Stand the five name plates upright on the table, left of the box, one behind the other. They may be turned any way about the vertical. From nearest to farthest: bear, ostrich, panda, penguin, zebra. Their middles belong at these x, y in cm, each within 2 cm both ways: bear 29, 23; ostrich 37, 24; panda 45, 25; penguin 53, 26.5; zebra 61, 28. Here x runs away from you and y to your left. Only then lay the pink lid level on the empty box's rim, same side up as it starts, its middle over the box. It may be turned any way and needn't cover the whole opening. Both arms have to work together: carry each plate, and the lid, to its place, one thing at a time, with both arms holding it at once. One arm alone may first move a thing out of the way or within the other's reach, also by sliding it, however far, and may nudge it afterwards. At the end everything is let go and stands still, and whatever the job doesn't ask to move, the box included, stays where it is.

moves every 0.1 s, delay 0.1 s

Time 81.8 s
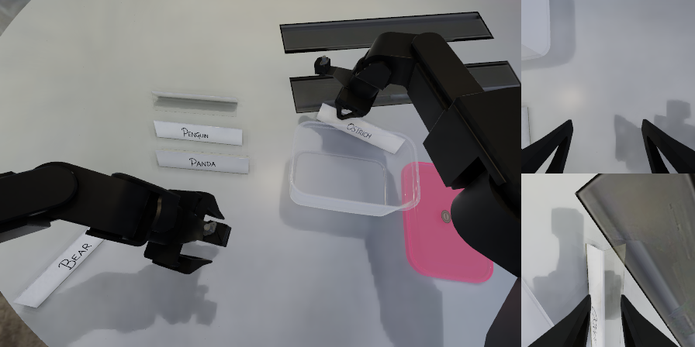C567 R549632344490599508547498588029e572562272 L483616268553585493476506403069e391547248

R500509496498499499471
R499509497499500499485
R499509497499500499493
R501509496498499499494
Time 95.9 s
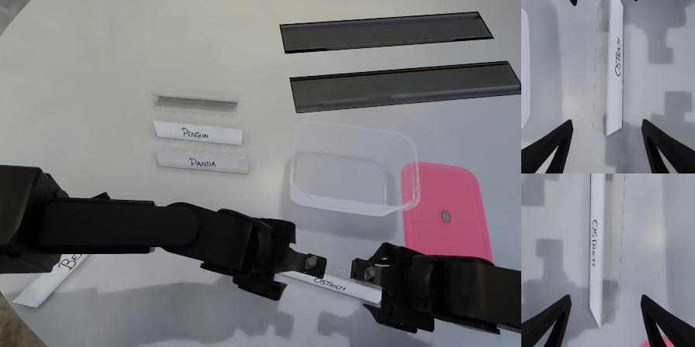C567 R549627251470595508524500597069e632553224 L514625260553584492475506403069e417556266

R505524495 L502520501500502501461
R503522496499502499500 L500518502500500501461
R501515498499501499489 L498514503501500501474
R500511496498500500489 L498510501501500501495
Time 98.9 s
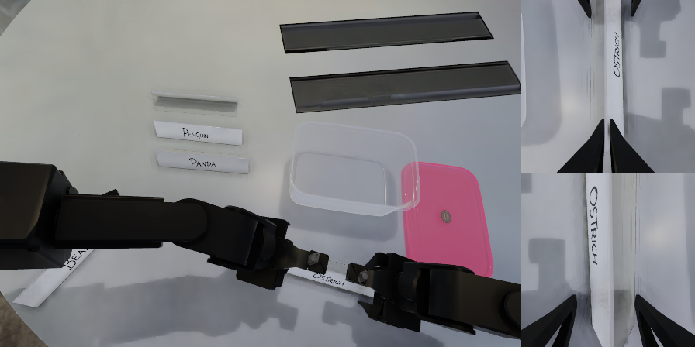C567 R550637250470595509528500596058e632559225 L515627261551585491474505404005e419557266

L500492498
L499496499
L500498499
hold
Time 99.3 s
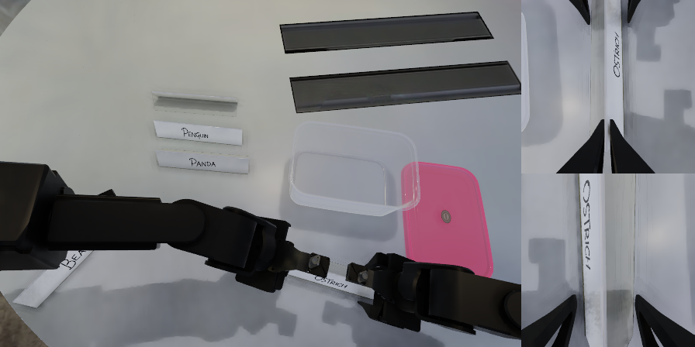C567 R550637250470595509528500596058e632559225 L515625260552585491473506404005e418556266

hold
hold
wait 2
R500499500500499500460
R500500500500499500460
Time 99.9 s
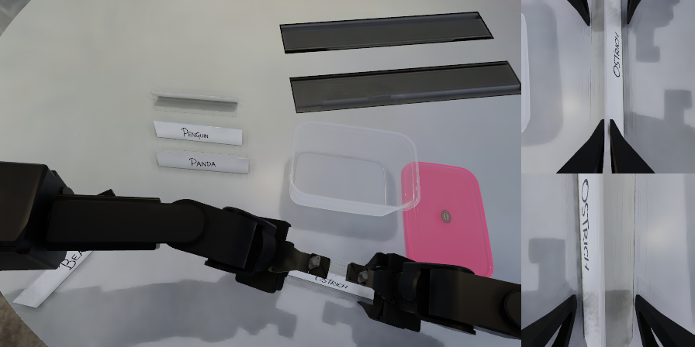C567 R550637250470595509527500596051e632559225 L515625260552585491473506404005e418556266

R500500501500500500460
R499499501500500500460
R499499501500500500460
hold
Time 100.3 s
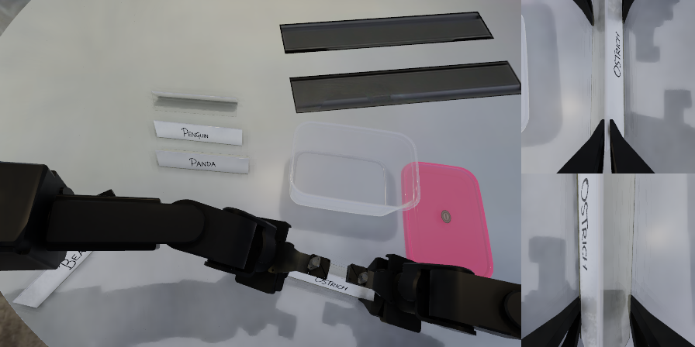C567 R550637250470595508527500596043e632559225 L515625260552585491473506404005e418556266

L500500501500499500540
R499498501 L500500501500499500540
R500494501 L499502500498500499540
R500491501 L499504500497500499526
R499486502 L499507504497499499513
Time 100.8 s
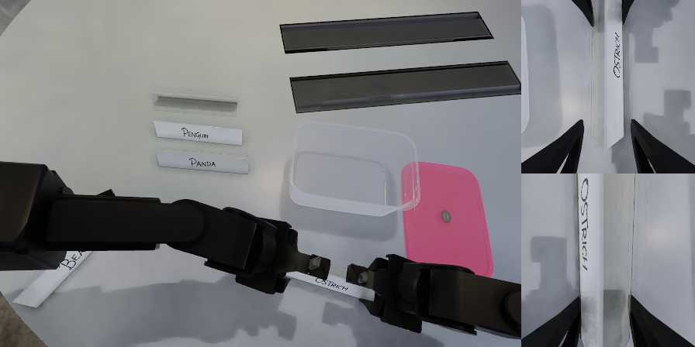C567 R550637250470595507527501596043e632558224 L515625259553584490472506404051e418556266

R499484502 L499508504496499498505
R500485501 L498509507496497499500
R499489499 L497509507497497500500
R499490500 L498508506498498500500
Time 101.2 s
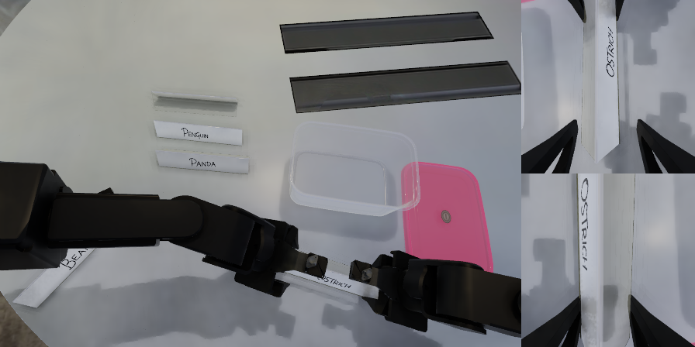C567 R550632251470595508527501596043e633557223 L515625259555583486471503404059e417557266

R499489499 L499509506497498499500
R499488500 L498510506497497499500
R500489500 L498510506497497500500
R499491499 L498508505498498500500
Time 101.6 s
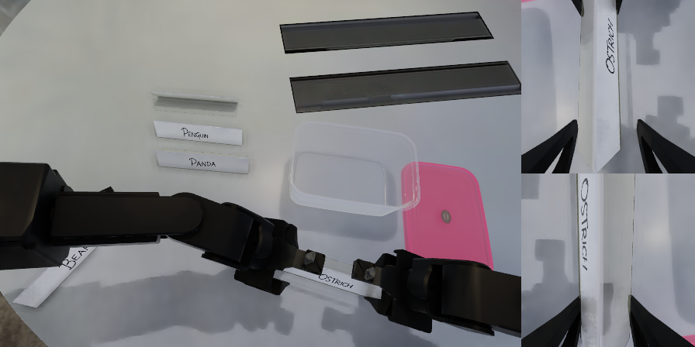C567 R550630251470595508527501596043e633556222 L515626259556581484471501404059e417558266

R500493500 L499507505498498500500
R499495499 L499507504
R500497500 L499507504
R500497499 L499507504
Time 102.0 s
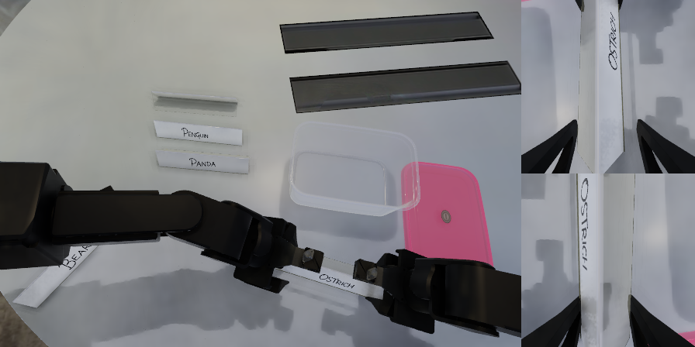C567 R550628251470595508527500596043e633555222 L515626259556581483471500404059e417558266

R500497499 L499505503
R500497500 L499503502
R499497500 L499502501
hold
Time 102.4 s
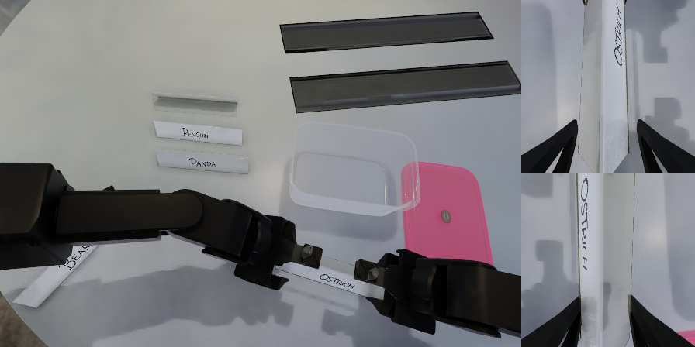C567 R550628251470595508527500596043e633555221 L515628260556581484472500404059e417559266

hold
hold
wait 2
L500499500500500500460
R500499500 L499499500500500500460
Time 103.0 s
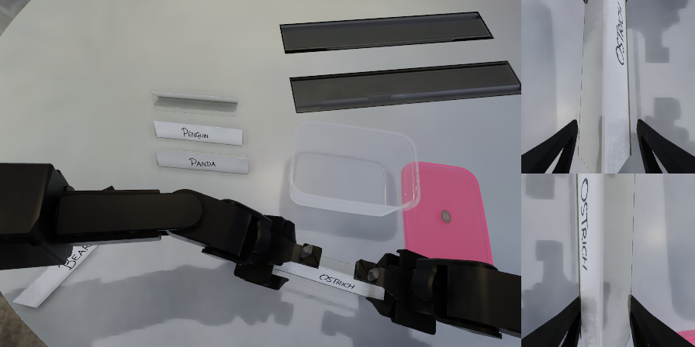C567 R550628251470595508527500596043e633555221 L515628260556581484473499404052e417559266

L500498500500500500460
R500498500 L500498500500500500460
R498491502 L497490501500500500460
R495483504 L494483502500499500460
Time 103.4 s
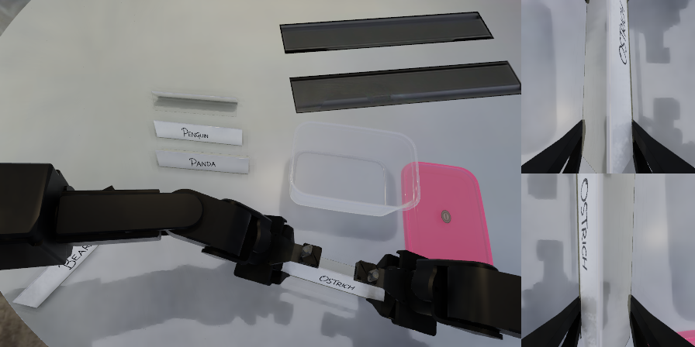C567 R550627250470595507527501596043e633554222 L515627260557581483473498404043e416559265

R483479512 L483478508
R473479516502498500490 L472476513502498500490
R461485521501496500490 L460481519502496500490
R456489524502496500490 L454486521502497500490
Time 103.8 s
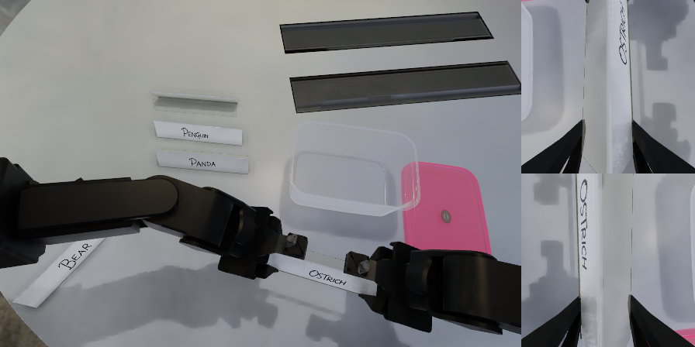C567 R543620253470595507526502596044e629552229 L508620263558580483474498404043e409555262

R452495526501496500490 L451491523502496501490
R451498528501496500490 L451495525502496501490
R451500530501497499490 L450497526502496501490
R451502530500497499490 L450499526502496501490
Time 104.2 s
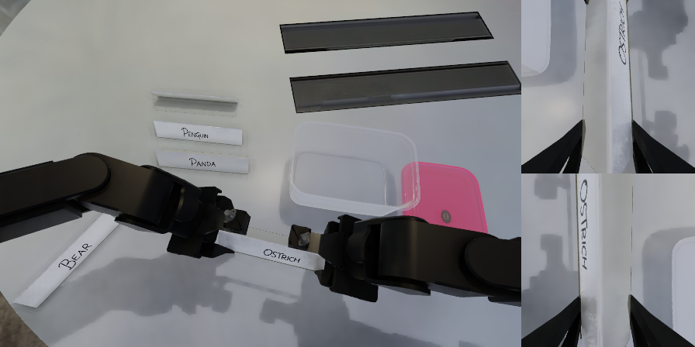C567 R524617262469595506522501598044e614550247 L488617270559580485478498403043e395552252

R452503532500496500490 L452499528501496501490
R454503535500497500490 L453499530501495502490
R457503539500497500490 L456499534502495502490
R459503542500496500490 L458500536502494501490e492503492
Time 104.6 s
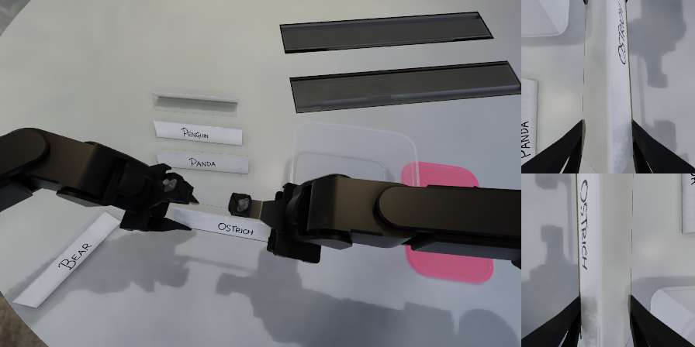C567 R506616274469595505516500599044e596550261 L470617280560579488483498402043e387552245

R464511545500497500490e459514521 L463506539502494502490
R468518545499497500490e460519519 L466516538501494502490
R478535532 L477530529500495502490
R487545522499500499490 L486539521500497502490
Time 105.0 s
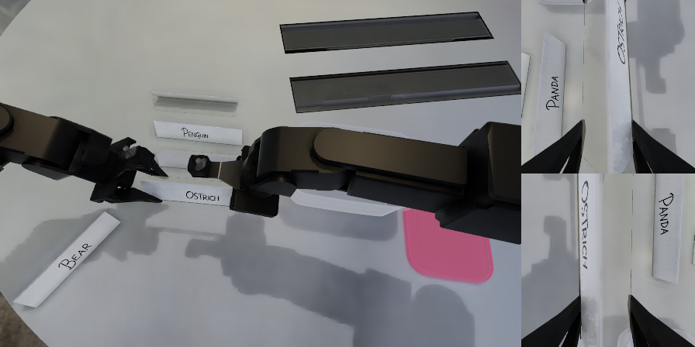C567 R492619289468595504509499600043e581553268 L455620293560580493489500401043e385554244

R496544510 L497538509
R500541505 L500534505
R500531502 L500523502
R501525501 L500518502
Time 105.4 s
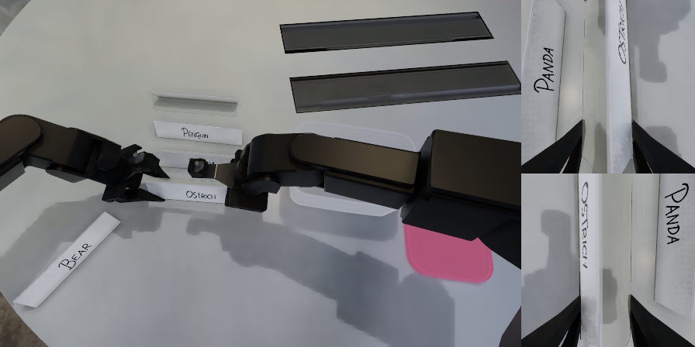C567 R489632293467595502508500600043e575561271 L453634296560580494491499400043e387562246

R502516502 L501510502
R502511501 L501506502
R501508501 L501502502
R501508501 L500502502
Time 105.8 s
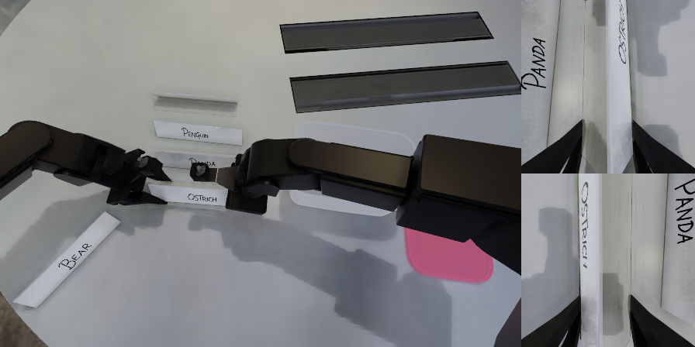C567 R489635293468595502508500600043e575563271 L453637296560580494491499400043e387564247

R501508501 L501502502
R501508501 L501502502
R501508501 L501502501
R501506500
R501504500
R502503500 L502499500
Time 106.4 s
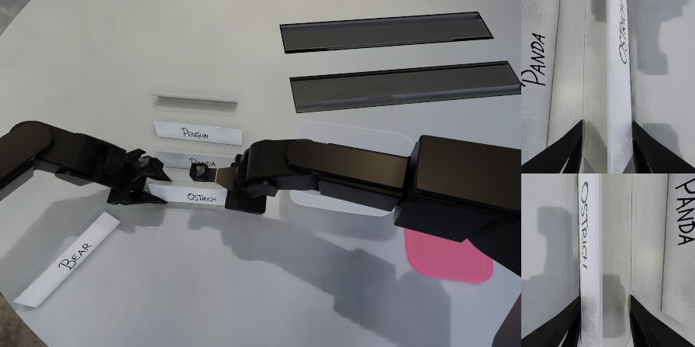C567 R489636293468595503508500600044e574563271 L453638296559581494491499400043e388565247

R501503500 L502499500
R501503500
R501502499
hold
hold
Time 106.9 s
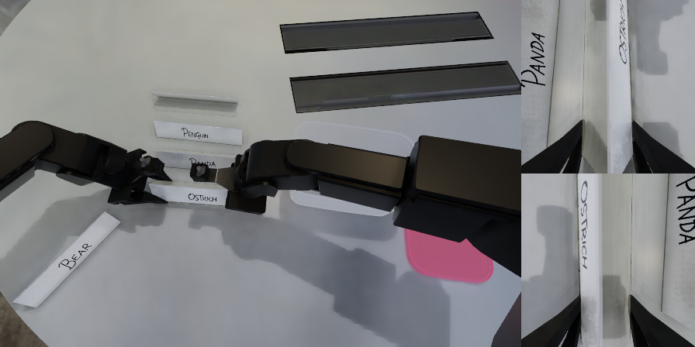C567 R489637293468595503509500600044e574564271 L453638296558581494491499400043e388565247

hold
R501501499500500500514 L500499500501500500514
R501501500500500500514 L500499500500500500513
R500500499500500500513 L500499499500500500512
R498496499
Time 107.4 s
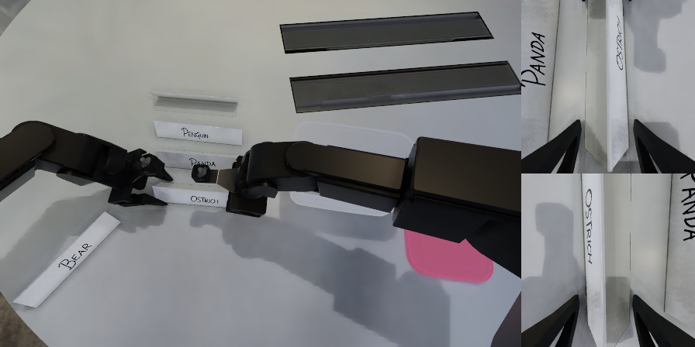C567 R490638293469595502509500600054e574564271 L453638297558581494491499400053e388565247

R498495500
R497495500
R498496501
R499488501 L500488500
R499480501 L500476500
R497468500 L496462499502499500500
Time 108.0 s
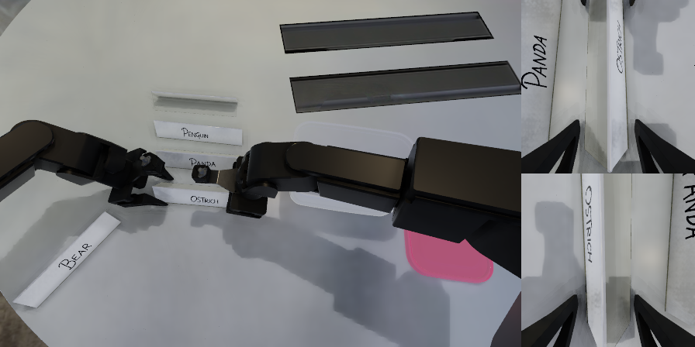C567 R490638293470595502509501600056e574563271 L453636297559581494492498400054e387563246

R498462501 L492456495502497500500
R491462496501497502500 L476468479502489502500
R484464491501494503500 L463480466502482503500
R471474481500489504514 L455492449500481502500
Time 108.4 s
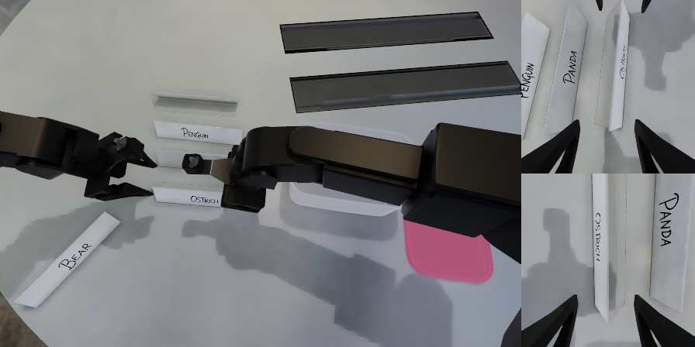C567 R488626292469595502508500600056e574557271 L448621295558581505506502400054e380555237

R460482474500485505514 L458497448500480502500
R453490468499483506508 L465497448500480501500
R456492470499484506500 L466496449500481501500
R459495473499485505500 L464497450500480502500
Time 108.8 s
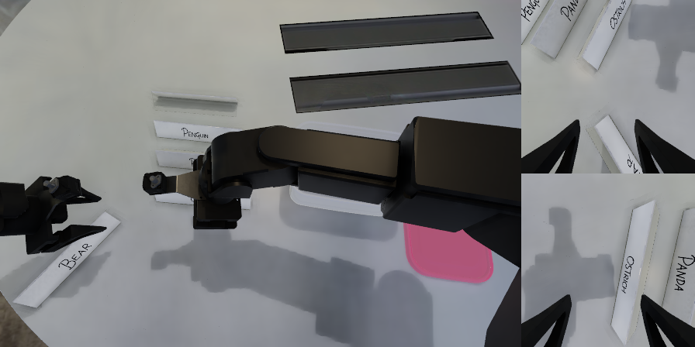C567 R475620282463593495487500599069e566555272 L428621278549584524539503408054e365553208

R459496476499486504500 L463497453501479502500
R462498478499487504500 L466498454500480501500
R465500479499488504500 L466499457500480501500
R471503483498491503500 L471502464500483502500
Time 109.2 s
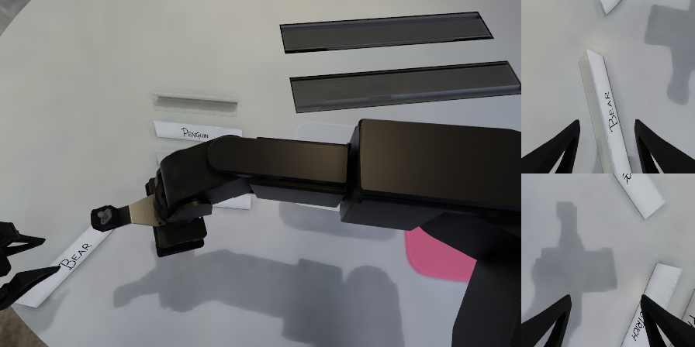C567 R460618272461591486467500594069e554556274 L411620261536585538566505425054e361554178

R473505485498492503500 L475505468500486502500
R481509490499495503500e484516501 L485510477499491501500
R488512494499498502500e491518500 L491514483499494500500
R495509496 L498512489
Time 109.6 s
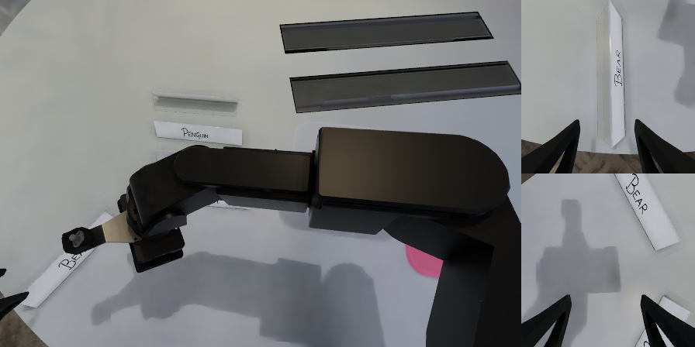C567 R452620267459590482457499590069e546559274 L400622251526586545579508440054e363554161

R496503498 L501506492
R496499499 L501502496
R496498499 L501502497
R498499499 L501502497
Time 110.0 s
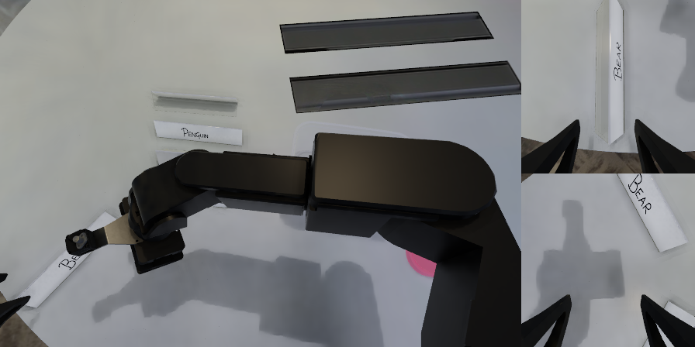C567 R451622266459589481457500590069e546562274 L400624250526586544580507441054e363554160

L501502497
L501502497
L501501497
hold
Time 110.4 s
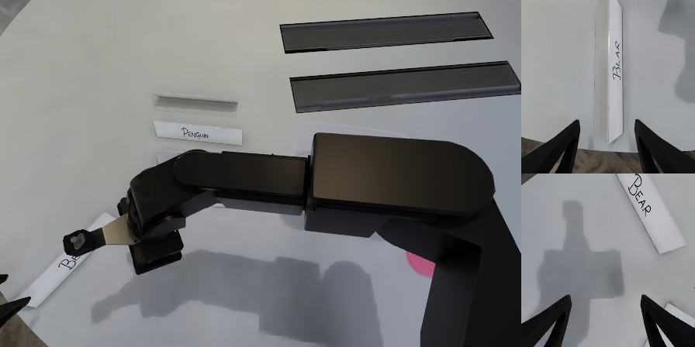C567 R451622266459589481457500590069e545562274 L400624249526586544580507440054e363554160

hold
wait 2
L499509500
L499517500
L499520499498500500475
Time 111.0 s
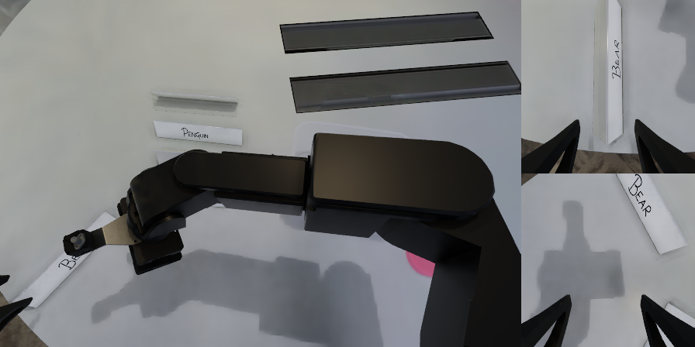C567 R451622266459589480457500590069e545562274 L400626248526586545580507440054e363554161

L499518501499500501475
L499512503500500501486
L498509502
L497504504
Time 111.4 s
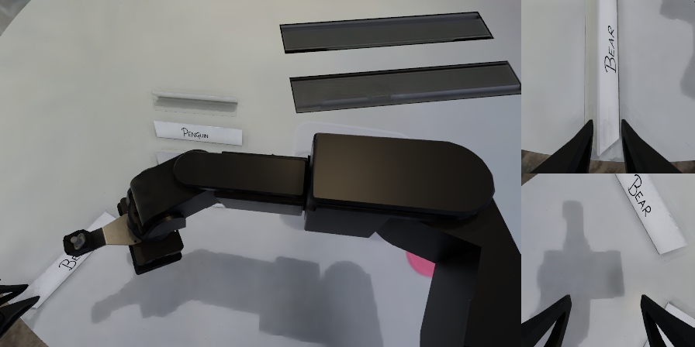C567 R451622266459589480457500590069e545562274 L401632247526586544580507440028e363554163

L497502504
L496501504499500500471
L496501504499499500471
L495501505500499501485
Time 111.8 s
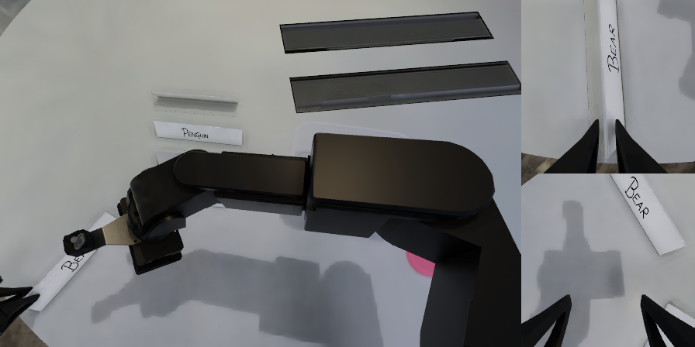C567 R451622266459589480457500590069e545562274 L402632247526586544579507439016e362554164

L495501505500499500486
L496501504500499500486
L495501504
L496499502
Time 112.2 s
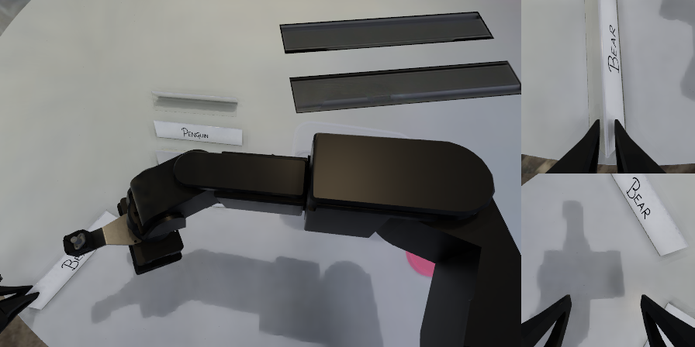C567 R451622266459589480457500590069e545562274 L402632248526586544579507439014e362554164

L496497501
L497494501
L497492501
L499490502
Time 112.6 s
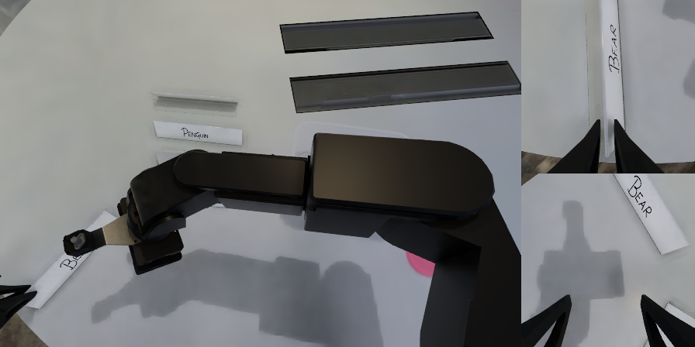C567 R451622266459589480457500590069e545562274 L401632248526587543579506440013e362554164

L499489501
L500485501
L501481502503501500489
L508481503503505499493
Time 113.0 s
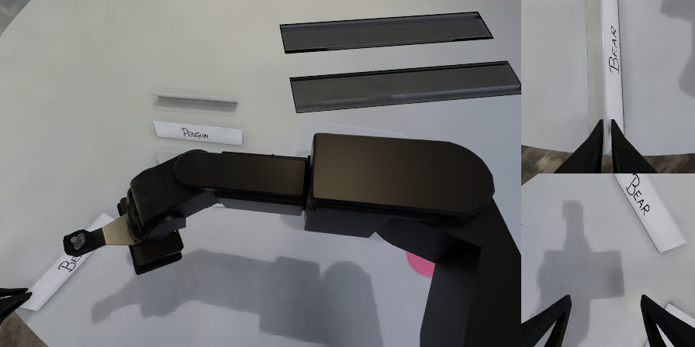C567 R451622266459589480457500590069e545562274 L400630247525588541579505439007e363554163

L514483504503508499495
L518488505503511499495
L523490507504514499500
L525492508503515500496
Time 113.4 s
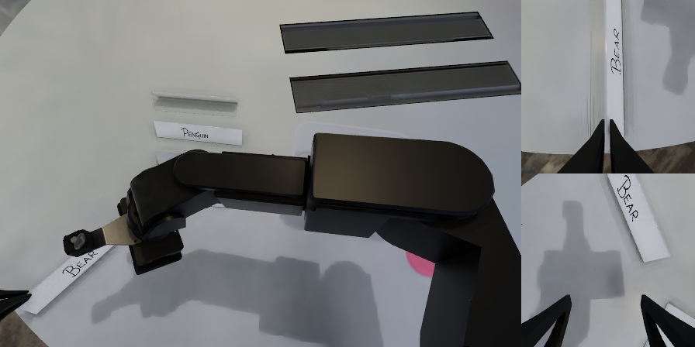C567 R451622266459589480457500590069e545562274 L404627247531588537572504431005e362554164

L524492508503515500496
L524492508503515500496
Re500506500 L522493508503514499496
Re500506500 L519493508504512499496
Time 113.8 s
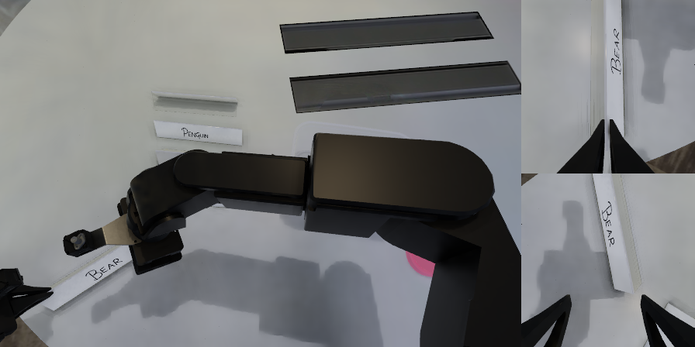C567 R451622266459589481457500590069e545562274 L413627248538587530556503417005e361554172

L515493508503510500496
L511493506503507500496
L510493507503506500496
R500508501 L506494506503504500496
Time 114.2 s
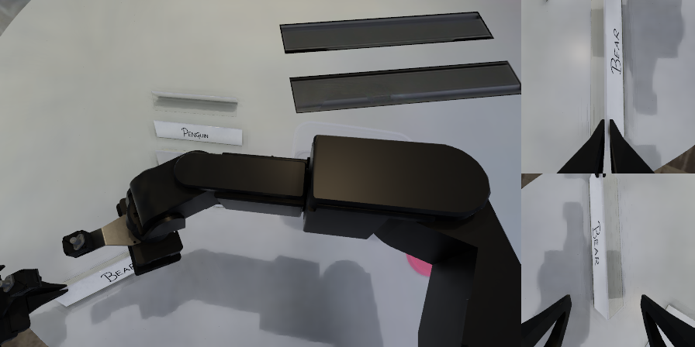C567 R451622266458589480457500590069e546564274 L419627249542587525546503411005e361554178

R500516500 L503493506503502500496
R501524500 L501493505
R501525497 L501493504
R501522498 L501493504
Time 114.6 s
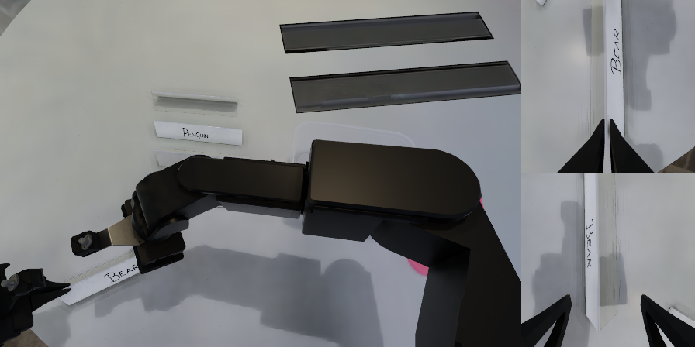C567 R451627267458589481457499590069e545567274 L420627249543587524544504410005e361554179

R500516498 L501493504
R500514498 L501495502
R499513497 L501498500
R499512496
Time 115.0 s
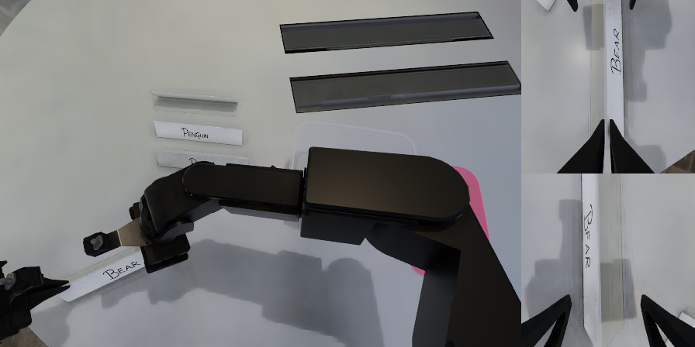C567 R451632267458589481458499591069e545570274 L420625250543587526544505410005e361554179

R499511496
R499510496
R499510497e498511499
R499509496e498511499
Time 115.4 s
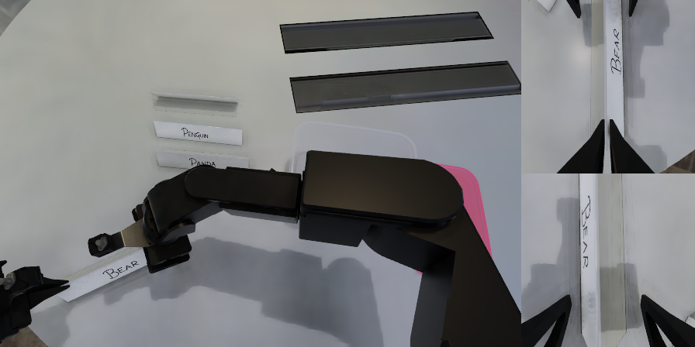C567 R451635267458589481458499591069e545572273 L420625251543587526544506410005e361554179

R498506495
R498500498
R497499498
R498499499
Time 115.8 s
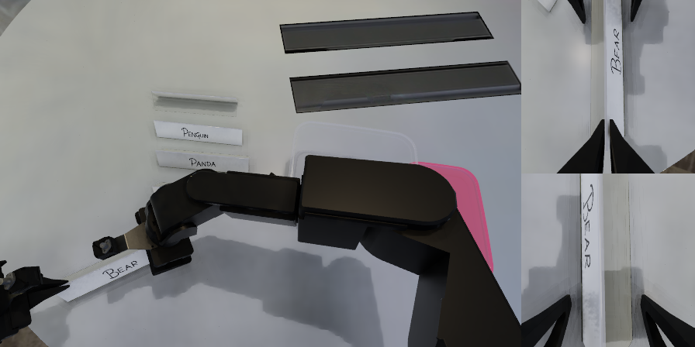C567 R451637266458589480457500590069e545574273 L419625251543587526544506410005e361554179

R498499499
R498499498
R498500498
hold
hold
